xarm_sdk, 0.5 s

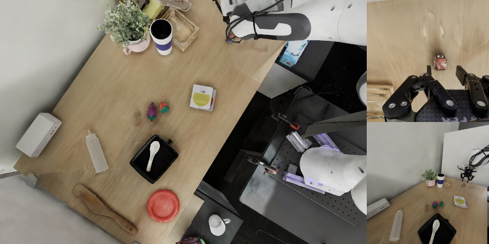R 586 -320 69, -2 -1 -100, -99 12 1, 53. Camera 537 194 902, 4 -7 -100, -86 -51 0
arm.set_servo_cartesian([586.2, -320.1, 69.4, 179.2, -0.8, -97.1])
arm.set_gripper_position(509)

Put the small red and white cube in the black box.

arm.set_servo_cartesian([588.3, -317.6, 26.0, 179.7, 0.2, -95.6])
arm.set_gripper_position(471)
